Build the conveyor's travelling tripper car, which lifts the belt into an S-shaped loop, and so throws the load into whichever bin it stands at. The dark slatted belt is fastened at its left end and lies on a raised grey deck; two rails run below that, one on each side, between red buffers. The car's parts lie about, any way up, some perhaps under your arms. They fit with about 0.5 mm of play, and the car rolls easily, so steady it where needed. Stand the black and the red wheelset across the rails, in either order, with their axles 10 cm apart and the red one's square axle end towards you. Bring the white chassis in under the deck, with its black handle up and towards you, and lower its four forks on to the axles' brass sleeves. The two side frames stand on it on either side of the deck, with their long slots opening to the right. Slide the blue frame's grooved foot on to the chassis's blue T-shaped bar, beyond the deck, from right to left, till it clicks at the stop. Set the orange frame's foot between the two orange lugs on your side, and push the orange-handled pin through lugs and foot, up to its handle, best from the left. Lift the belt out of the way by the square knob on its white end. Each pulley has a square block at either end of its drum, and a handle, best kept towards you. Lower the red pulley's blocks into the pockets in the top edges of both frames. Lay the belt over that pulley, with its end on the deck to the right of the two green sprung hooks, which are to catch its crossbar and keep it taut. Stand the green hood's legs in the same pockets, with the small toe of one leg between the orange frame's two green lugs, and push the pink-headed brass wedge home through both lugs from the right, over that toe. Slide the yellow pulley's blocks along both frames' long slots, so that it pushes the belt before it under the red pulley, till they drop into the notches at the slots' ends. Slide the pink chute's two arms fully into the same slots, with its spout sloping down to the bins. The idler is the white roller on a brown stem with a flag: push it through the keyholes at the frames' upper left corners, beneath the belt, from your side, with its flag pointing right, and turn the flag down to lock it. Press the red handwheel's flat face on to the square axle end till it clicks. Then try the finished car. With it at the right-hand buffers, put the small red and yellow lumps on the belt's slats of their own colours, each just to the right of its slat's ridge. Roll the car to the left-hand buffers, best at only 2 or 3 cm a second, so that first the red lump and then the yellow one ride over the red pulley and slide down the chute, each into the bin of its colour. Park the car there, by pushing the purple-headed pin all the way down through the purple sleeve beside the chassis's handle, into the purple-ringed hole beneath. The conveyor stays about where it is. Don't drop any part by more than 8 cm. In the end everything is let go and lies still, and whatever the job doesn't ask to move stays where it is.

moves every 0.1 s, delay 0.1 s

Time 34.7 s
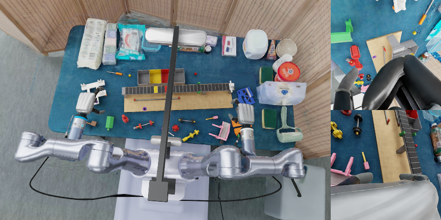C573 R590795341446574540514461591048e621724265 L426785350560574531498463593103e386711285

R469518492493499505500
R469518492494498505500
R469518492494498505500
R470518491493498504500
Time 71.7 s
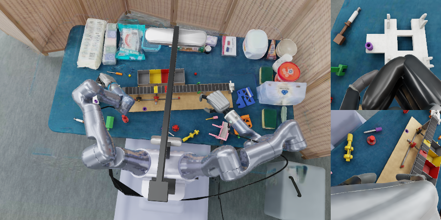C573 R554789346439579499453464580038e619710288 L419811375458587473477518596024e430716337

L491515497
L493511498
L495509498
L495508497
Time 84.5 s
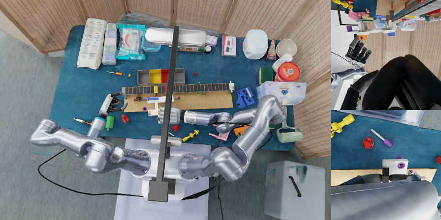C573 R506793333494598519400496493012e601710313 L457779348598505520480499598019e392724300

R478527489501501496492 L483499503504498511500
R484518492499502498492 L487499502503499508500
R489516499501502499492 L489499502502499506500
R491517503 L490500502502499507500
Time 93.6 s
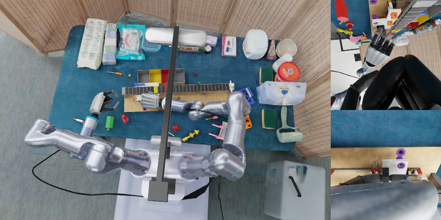C573 R486809357500597523400501498011e579726324 L447779349593526524479486597020e390719299

hold
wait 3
R500502499
R500505499500501501492
R501505499
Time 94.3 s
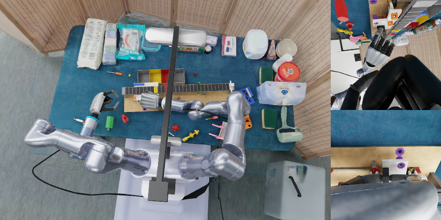C573 R485809358500597524400500498011e579726324 L447779349593526524479486597020e390719299

R502504499
R501502499
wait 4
R501504499
R501506499
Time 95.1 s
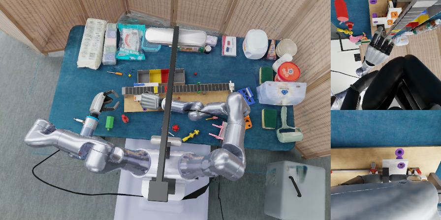C573 R485809358499597524400500499011e579728323 L447779349593526524479486597020e390719299

R501508499
R502509499
R502507499
R502504500
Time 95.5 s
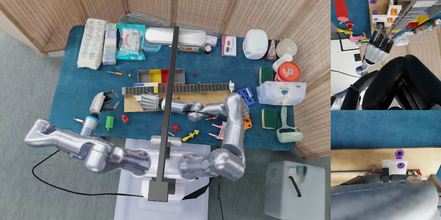C573 R485812357499597524400499498011e578729323 L447779349593526524479486597020e390719299

R502502500
R502502501
R502502501
R502501501
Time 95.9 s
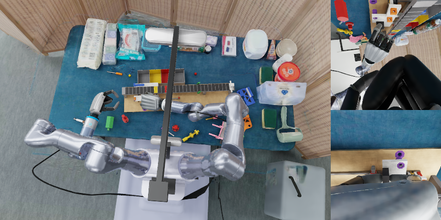C573 R485812357499597524400499499011e578729323 L447779349593526524479486597020e390719299

hold
hold
hold
hold
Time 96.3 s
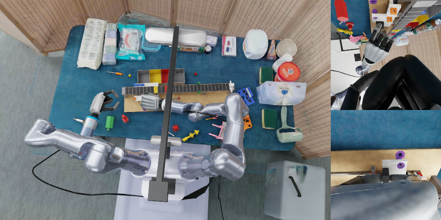C573 R485812357499597524400500499011e578729323 L447779349593526524479486597020e390719299

hold
hold
hold
hold
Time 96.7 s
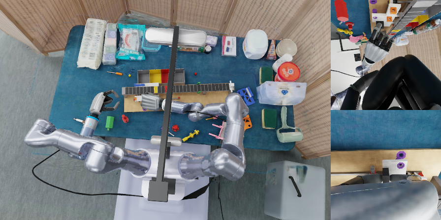C573 R486813357500597524400500499011e578729323 L447779349593526524479486597020e390719299

R498499500
hold
hold
hold
hold
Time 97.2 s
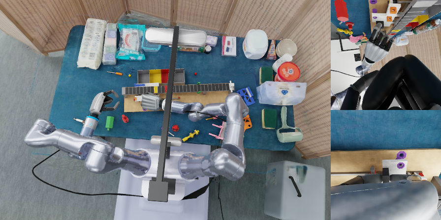C573 R486813357500597524400500499011e578729323 L447779349593526524479486597020e390719299

hold
hold
hold
hold
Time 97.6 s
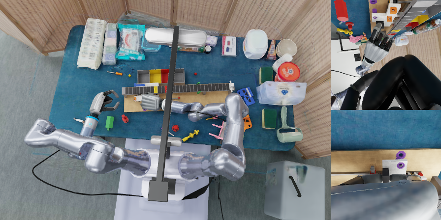C573 R485813357500597524400500499011e578729323 L447779349593526524479486597020e390719299

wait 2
R500499500500500500514
R500499500500500500510
R500498499500500500518
R501498498500500499514
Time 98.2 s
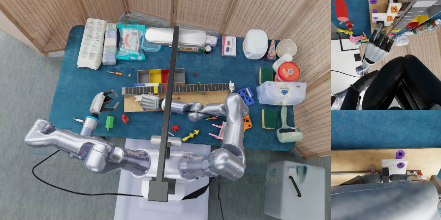C573 R485812358499597525400500499018e579728323 L447779349593526524479486597020e390719299

R503487495500500499508
R505476493499501500500
R519467497497506500540
R533464501496509498540
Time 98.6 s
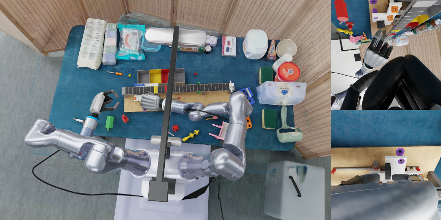C573 R487805356500597526400500500032e582724323 L447779349593526524479486597020e390719299

R537473503497509498530
R535482503498508498514
R535487502498508498508
R523492502499506499500
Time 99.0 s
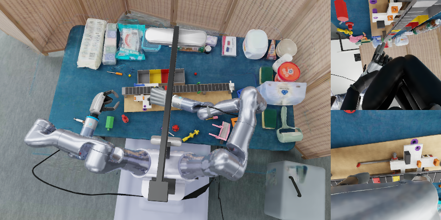C573 R500794358505597522401503512067e588709322 L447779349593526524479486597020e390719299

R524497502499506499500
R531497502498507498500
R538496504498509498500
R525498502499506499500
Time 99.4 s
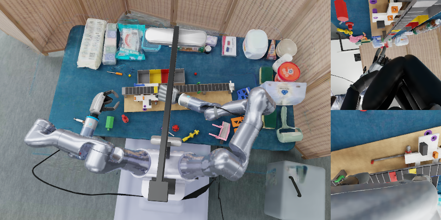C573 R511791360509597521402504521068e594703319 L447779349593526524479486597020e390719299

R525501501499506499500
R531500501499508499500
R539500504498510499500
R525501502498506499500
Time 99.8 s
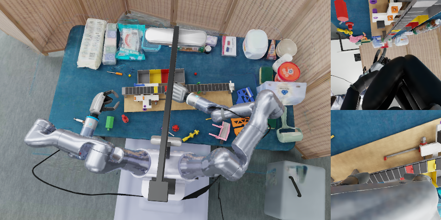C573 R523790361512597519405505531068e599700315 L447779349593526524479486597020e390719299

R525502502499506499500
R531502501499507499500
R539502503499509498500
R524501501499506499500
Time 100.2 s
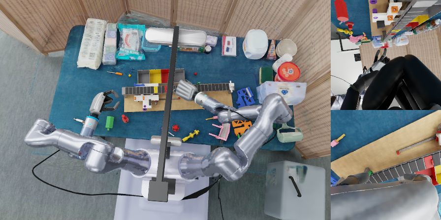C573 R537790363515597517410507542068e604697309 L447779349593526524479486597020e390719299

R524502501499506500500
R531502502499508500500
R538501504500509499500
R524501502500506499500
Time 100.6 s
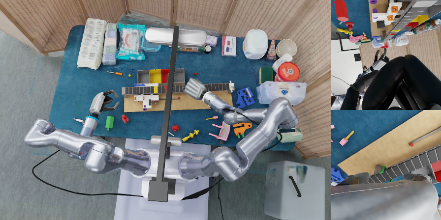C573 R546790365516598515414507550068e607696305 L447779349593526524479486597020e390719299

R525502502499506499500
R531501502499508499500
R539501504500509499500
R524502501500506500500
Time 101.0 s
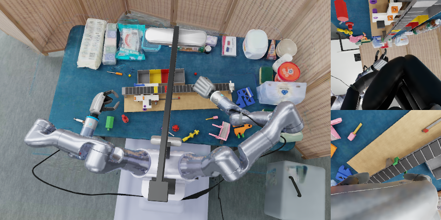C573 R558790366519597513419508559068e610695301 L447779349593526524479486597020e390719299

R525502502500506499500
R530501502500508500500
R539501504500510499500
R524501502500506500500
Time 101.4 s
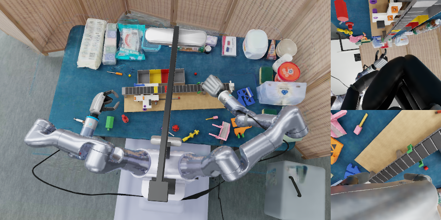C573 R571790368521597511427508568068e613694296 L447779349593526524479486597020e390719299

R524501502500506500500
R530501503501507500500
R538501504501509499500
R524501502500506499500
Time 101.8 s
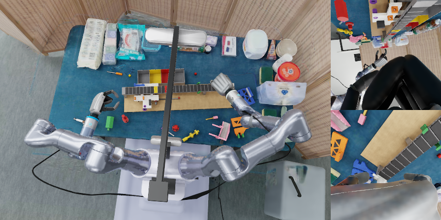C573 R581790370521597511433506574068e615694293 L447779349593526524479486597020e390719299

R524502502500506500500
R531504502501508501500
R538505503501509500500
R522504501500505500500
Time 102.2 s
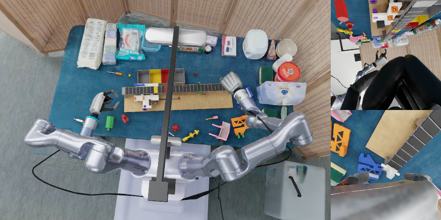C573 R593790371523597510441505581068e616695291 L447779349593526524479486597020e390719299

R522507502500505500500
R528511502500508500500
R535513502501509500500
R522509500500506501500
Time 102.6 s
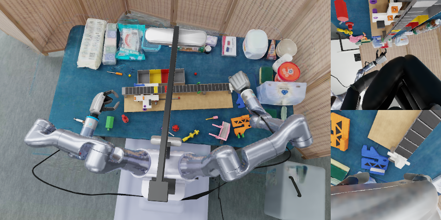C573 R604793373524597509449504586068e617698290 L447779349593526524479486597020e390719299

R520514500500505500500
R523521502501506500500
R529525501501507500500
R517517499500504501500
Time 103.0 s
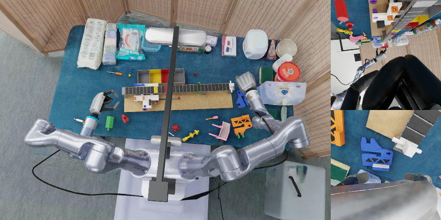C573 R614798375524597510457502590068e618704289 L447779349593526524479486597020e390719299

R514519499500504500500
R515524500500504500500
R516526498500504501500
R513521499500503500500
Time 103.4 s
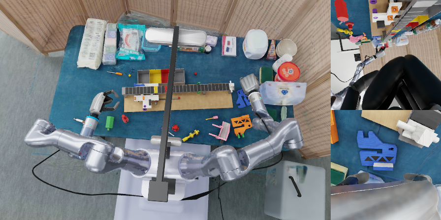C573 R621806376524597509463500593068e618712290 L447779349593526524479486597020e390719299

R508515499
R505513498
R505513498
R504512498499501500500
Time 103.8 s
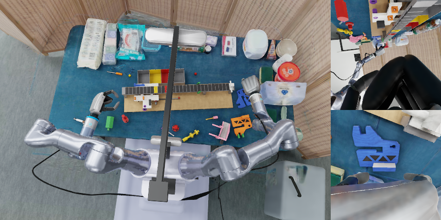C573 R624811376524597510465500594068e617718290 L447779349593526524479486597020e390719299

R503510498
R502510498
R503510498
R502509498
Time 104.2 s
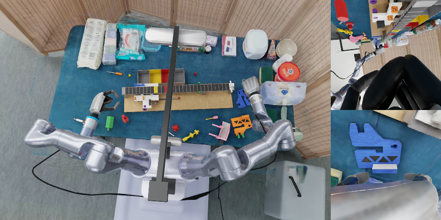C573 R626815376524597509466500594068e616721291 L447779349593526524479486597020e390719299

R502508498500501500500
R500506498
R500504498
R501501498
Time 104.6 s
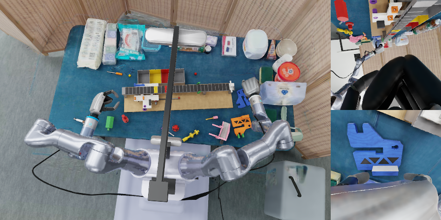C573 R626817376525596509466500594069e616724291 L447779349593526524479486597020e390719299

R500501498
R500502498
R500501498
hold
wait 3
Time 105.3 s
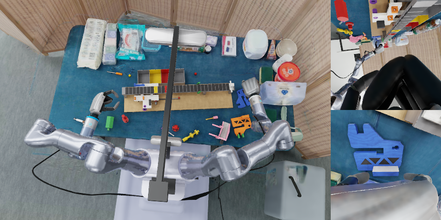C573 R626817376524597509466500594069e615724291 L447779349593526524479486597020e390719299

R502506500
R503510501
R501511500
R499505501
R499504501
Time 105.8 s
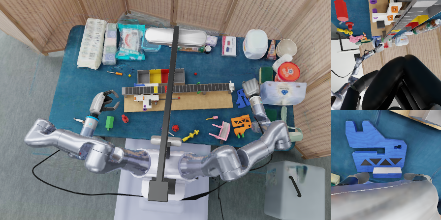C573 R628820376525597508467500594069e615727291 L447779349593526524479486597020e390719299

R499506502
R499508502
R499507502
R499504501
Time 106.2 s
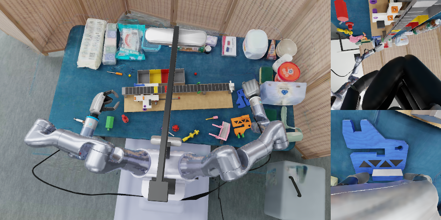C573 R629823376524597508467500594069e614729292 L447779349593526524479486597020e390719299

R498502501500499500488
R498501502500499500488
R497500502500499500460
R497500501500499500460
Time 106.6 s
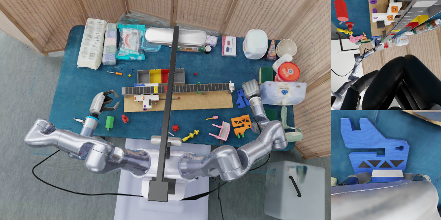C573 R629823376525597509467500594060e613730292 L447779349593526524479486597020e390719299

R497500501500500500460
R498500501500500500460
R499500501500500501460
hold
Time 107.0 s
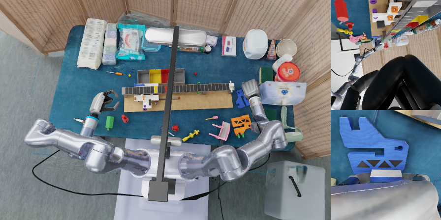C573 R628823376524597509466500594058e613730292 L447779349593526524479486597020e390719299

hold
hold
hold
hold
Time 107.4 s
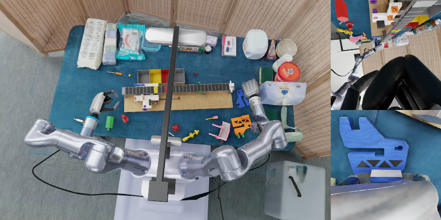C573 R628823376524597509466500594058e614728292 L447779349593526524479486597020e390719300

R499491499 L515502498501505502500
R498482498 L530503496503510504500
R500476498500501502490 L537504495503512503500
R497477489499502506490 L536504495503512503500
R492478481498503510490 L536504495504512504500
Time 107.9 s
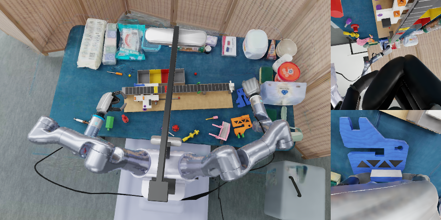C573 R626817375522597508466500594058e616722291 L458780348594531513492481598020e392721303

R490480479497503511490 L535503496504511504500
R490481479497503510490 L535504496504512503500
R489482478497503511490 L537503495504512503500
R489484479496503511490 L535504496504512504500
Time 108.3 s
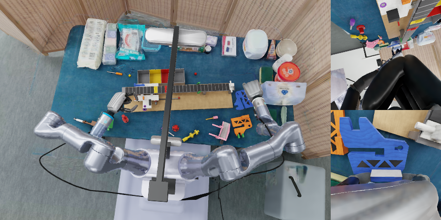C573 R621809367506600503470499595058e619711286 L471782346593536500510475596020e396724308

R490486481496502510490 L535503496503512504500
R489488481496502511490 L536504496504512504500
R491491481496502510490 L534503495503511503500
R490494483496501510490 L534504495504511504500
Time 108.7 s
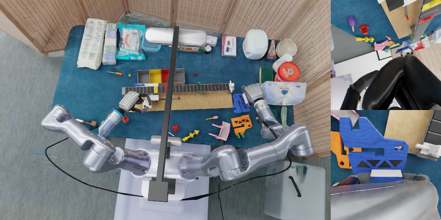C573 R615803359487599498474499597058e620702282 L487784344589543485529471591020e402726316

R489497483496501511490 L536504496504512505500
R491497485496500510490 L535503495503512504500
R487499485495499509490 L534503496504511504500
R483500486494498509490 L535504495504512504500
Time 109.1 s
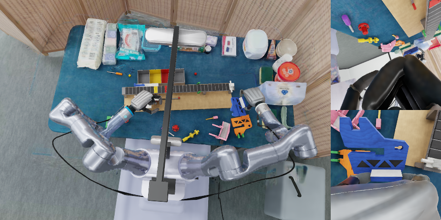C573 R610802353472596492476501597058e620699281 L499785342583549475544469584020e408726323

R479500487494498510490 L535503495504512503500
R477500486494497508490 L535504496504511504500
R473501485493497508490 L536505495504511504500
R471502485492497509490 L536504494504511504500
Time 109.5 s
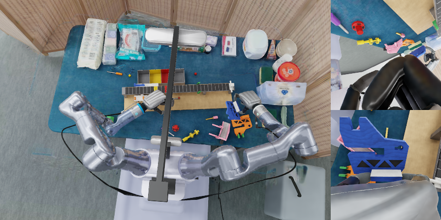C573 R601802347459590483473506596058e619697283 L513787341575556465558467574021e417726329

R471503485492496508490 L528507494502507503500
R470503485492495507490 L521508493501504501500
R469503485492495507490 L517510492e508515499
R468503486493496506490 L510505495e503510498
